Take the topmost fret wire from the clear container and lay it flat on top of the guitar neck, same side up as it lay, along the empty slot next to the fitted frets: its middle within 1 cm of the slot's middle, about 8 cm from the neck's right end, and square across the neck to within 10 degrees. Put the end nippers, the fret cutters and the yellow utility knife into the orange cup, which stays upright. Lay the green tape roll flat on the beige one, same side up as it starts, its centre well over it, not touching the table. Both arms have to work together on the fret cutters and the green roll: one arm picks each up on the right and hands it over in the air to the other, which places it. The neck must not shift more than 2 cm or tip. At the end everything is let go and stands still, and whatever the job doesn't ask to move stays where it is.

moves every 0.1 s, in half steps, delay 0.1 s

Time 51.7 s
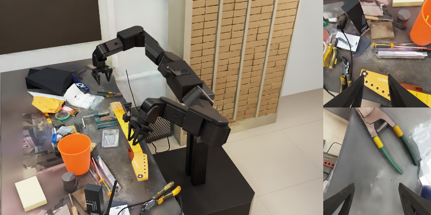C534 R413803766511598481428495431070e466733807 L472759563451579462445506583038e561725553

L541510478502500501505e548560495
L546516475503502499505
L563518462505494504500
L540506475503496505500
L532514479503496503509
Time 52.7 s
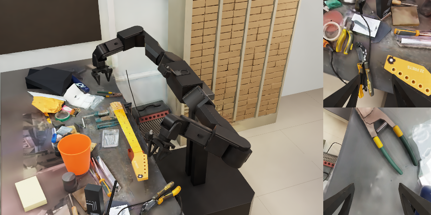C534 R412803766511598481428495431070e466733807 L493769549453579461440503580053e586755556

L532556468510488495509
L527536471508488503500
L518532478504492499512
L514532484505492497512
L513532485505492497508e513492506
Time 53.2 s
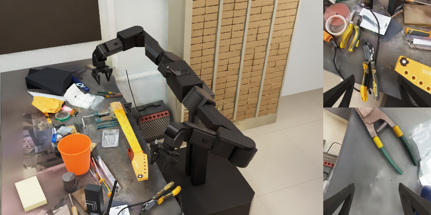C534 R412803766511598481428495431070e466733807 L498777543456580460434501575072e592757559

L511524487505494497500e511488506
L512518489505496497500
L506506487
L509510490504496501500
L509514492504496499500
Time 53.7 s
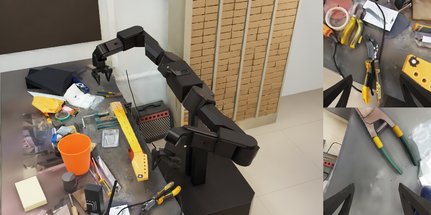C534 R412803766511598481428495431070e466733807 L500782540458582460432501573076e594756560

L507516492504496499500e505490504
L506512494e504488501
L506504496
L499494496
L499496496
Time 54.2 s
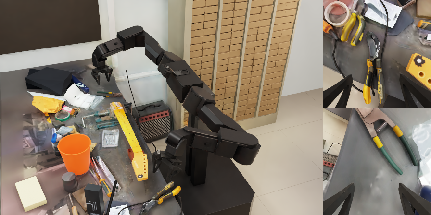C534 R412803766511598481428495431070e466733807 L501785540460583461431501572076e595755561

L499496497
L499496497
hold
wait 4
L499528496494500506500
L497556491490500511500
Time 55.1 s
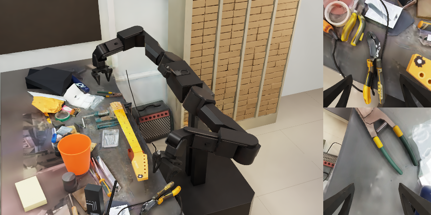C534 R412803766511598481428495431070e466733807 L500784538458581459430500572076e595755561

L511568504
L510568508498500499500
L499566504492502506500
L506578508497504501500
L508562509500502500500e500482500
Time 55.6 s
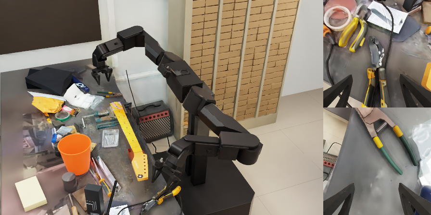C534 R412803766511598481428495431070e466733807 L500795535452573452429500570076e597757562

L503548505499500502500e493470496
L507536504498502493500
L496524507499504497500
L493526502
L499534504e480476489
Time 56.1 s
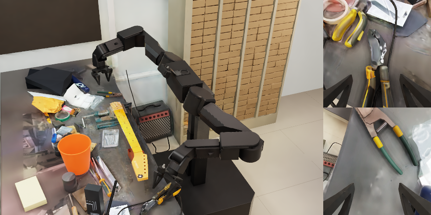C534 R412803766511598481428495431070e466733807 L501805535449570450429499570076e597754562

L499524504e482470490
L501518504498504493500
L493510502
L495518503
L497524503
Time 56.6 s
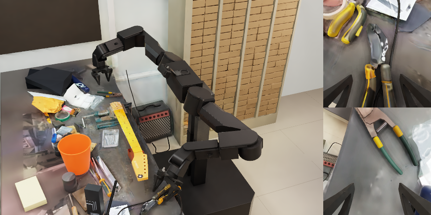C534 R412803766511598481428495431070e466733807 L500809534449570450429499570076e595751561

L498526506e480478489
L498520506e482478492
L499510504
L494498500497502501460
L495500503498502499460
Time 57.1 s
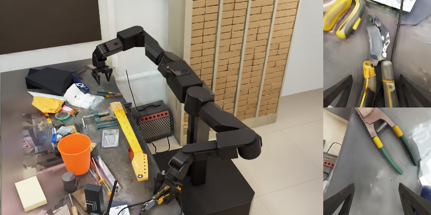C534 R412803766511598481428495431070e466733807 L501813535451572451429499570069e593748560

L496502505501502498460
L499502504501502498460
L499502504500502500460
L499502502498502499460
hold
